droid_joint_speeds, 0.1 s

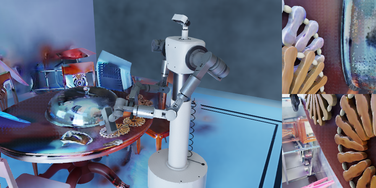R joints 96 -89 -96 -97 52 64 32, 404 -50 61, 47 75 -46, -24 -39 -89, 93. L joints -126 -91 122 -63 -62 63 -29, 636 62 60, 14 -80 -59, 10 -58 81, 94. Camera 948 1676 882, -32 -88 -34, -94 34 0

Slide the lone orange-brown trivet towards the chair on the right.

[-0.08, 0.08, 0.02, -0.08, 0.07, 0.02, -0.03, 0.00, 0.15, 0.05, 0.06, -0.32, 0.10, 0.02, -0.20, 0.00]
